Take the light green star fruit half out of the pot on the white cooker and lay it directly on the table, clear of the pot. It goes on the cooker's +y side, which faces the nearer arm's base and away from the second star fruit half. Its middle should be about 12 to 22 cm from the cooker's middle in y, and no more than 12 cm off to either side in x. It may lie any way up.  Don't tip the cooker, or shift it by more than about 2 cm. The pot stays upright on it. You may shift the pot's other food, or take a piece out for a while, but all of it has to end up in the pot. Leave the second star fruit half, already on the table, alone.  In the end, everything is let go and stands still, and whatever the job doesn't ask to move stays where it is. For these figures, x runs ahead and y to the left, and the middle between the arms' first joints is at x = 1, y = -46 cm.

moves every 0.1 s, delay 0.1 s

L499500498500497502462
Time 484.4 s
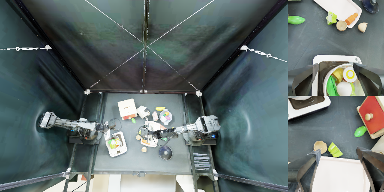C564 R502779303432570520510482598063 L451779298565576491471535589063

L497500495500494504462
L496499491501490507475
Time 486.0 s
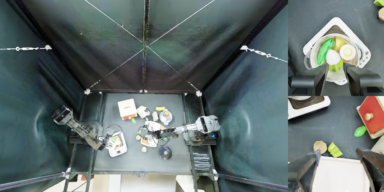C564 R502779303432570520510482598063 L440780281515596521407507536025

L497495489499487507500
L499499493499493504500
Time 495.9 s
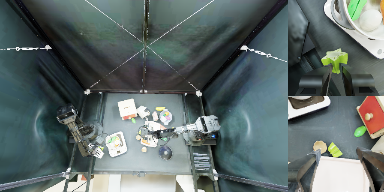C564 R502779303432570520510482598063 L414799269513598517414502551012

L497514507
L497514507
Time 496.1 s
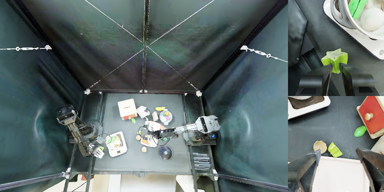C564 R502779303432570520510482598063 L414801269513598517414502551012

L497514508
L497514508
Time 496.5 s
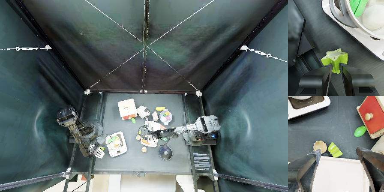C564 R502779303432570520510482598063 L414804269513598517414502551012

L496506508
L497506508
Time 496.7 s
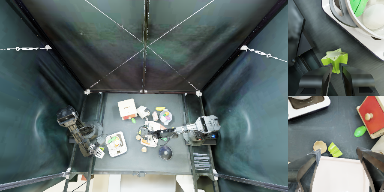C564 R502779303432570520510482598063 L414804269513598517414502551012

L497506508
L496506508
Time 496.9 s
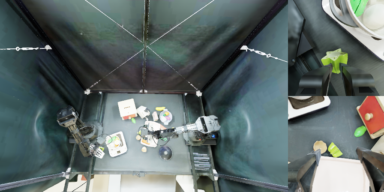C564 R502779303432570520510482598063 L414804270512598518414502551012

L498504506
L499502504
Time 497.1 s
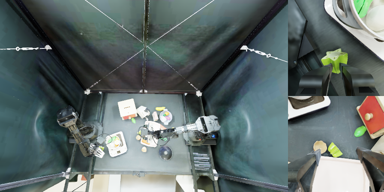C564 R502779303432570520510482598063 L413805271512597519414501550012

L499501502
hold
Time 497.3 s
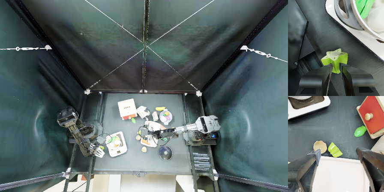C564 R502779303432570520510482598063 L413805271512597519414501550012

L500500501500500500514
L500500500500500500514
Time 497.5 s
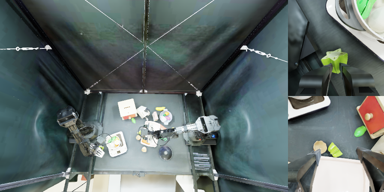C564 R502779303432570520510482598063 L413805271512597519414500550013

L500500500500500500509
hold
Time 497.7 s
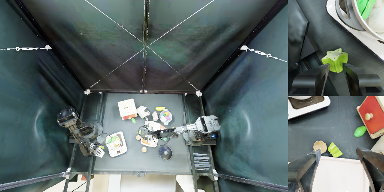C564 R502779303432570520510482598063 L413805271512597519414500550024

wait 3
L500490500
L500480500
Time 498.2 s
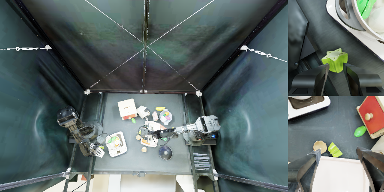C564 R502779303432570520510482598063 L413805272512597520414500550024

L503462500
L506449500
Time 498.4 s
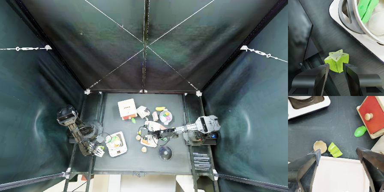C564 R502779303432570520510482598063 L413800273512597521414500551024

L517451511
L527457521
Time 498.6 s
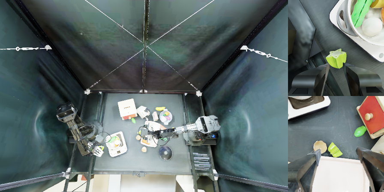C564 R502779303432570520510482598063 L414791274512597520415500552024

L531471524
L528482521
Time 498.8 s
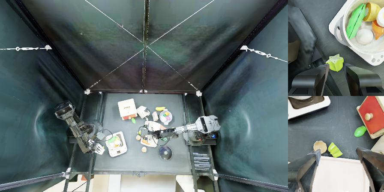C564 R502779303432570520510482598063 L419786279511597520414499551024

L523488516
L519490512
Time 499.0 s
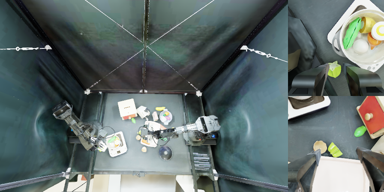C564 R502779303432570520510482598063 L422785282511597520414499551024

L517491509
L515492507
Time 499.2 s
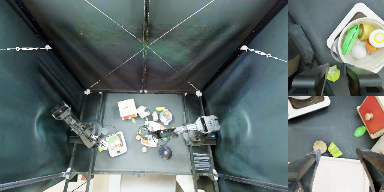C564 R502779303432570520510482598063 L424784285510597520414499550024

L513493505
L512493503
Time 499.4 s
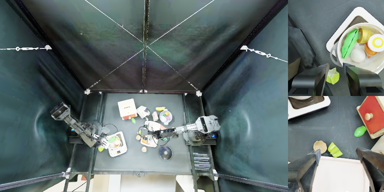C564 R502779303432570520510482598063 L426784286510597521414498550024

L512494503
L512493503
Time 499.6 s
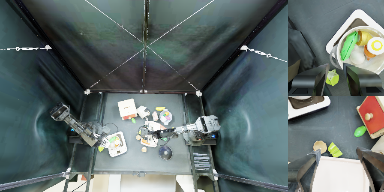C564 R502779303432570520510482598063 L427784287510597520414498550024

L512494503
L510494502
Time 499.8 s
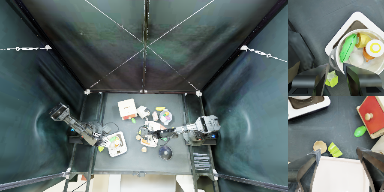C564 R502779303432570520510482598063 L428783289510597520414499550024

L508495500
L507495498
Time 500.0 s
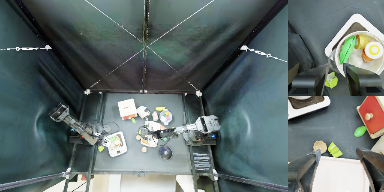C564 R502779303432570520510482598063 L429783289510597520413499550024

L506495497
L506496498
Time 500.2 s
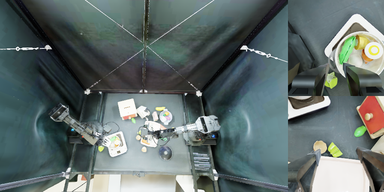C564 R502779303432570520510482598063 L429783289511597520413499550024

L506496498
L504497499
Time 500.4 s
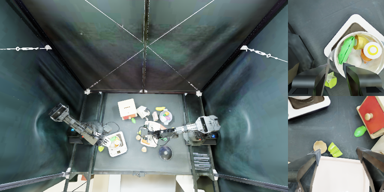C564 R502779303432570520510482598063 L430782289511597520414500550024

L503498499
hold
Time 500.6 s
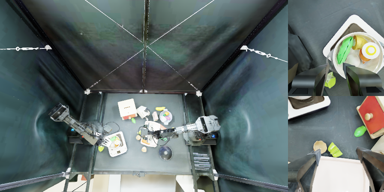C564 R502779303432570520510482598063 L430782289512597520414500550024

hold
hold
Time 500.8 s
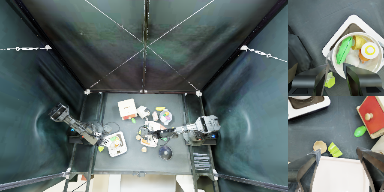C564 R502779303432570520510482598063 L430782289512597519414500550024

hold
hold
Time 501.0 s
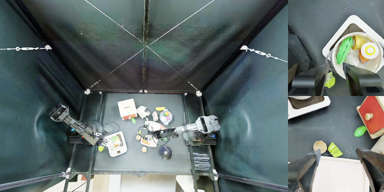C564 R502779303432570520510482598063 L430782289512597519414500550024

hold
hold
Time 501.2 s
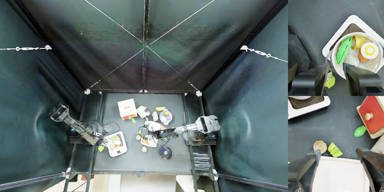C564 R502779303432570520510482598063 L430782289512597519414500550024

hold
hold
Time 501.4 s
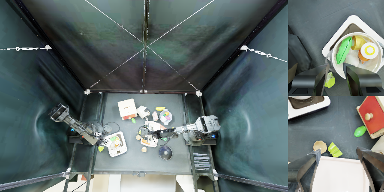C564 R502779303432570520510482598063 L430782289512597519414500550024

hold
hold
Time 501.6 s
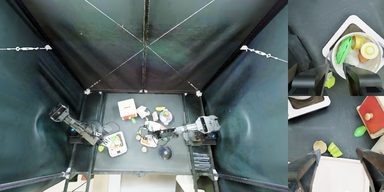C564 R502779303432570520510482598063 L430782289512597519414500550024

hold
hold
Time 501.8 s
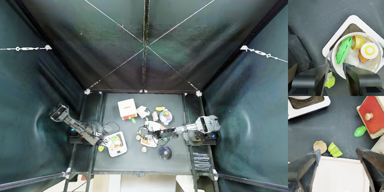C564 R502779303432570520510482598063 L430782289512597519414500550024

done
